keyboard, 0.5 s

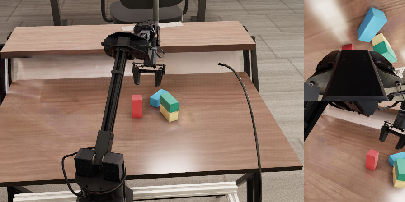R -14 533 901, -8 86 -50, 97 -5 -24, 51. Camera 607, 0 55 83, 100 0 0

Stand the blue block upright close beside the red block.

> d27 f1 w15 i7 e10 l2
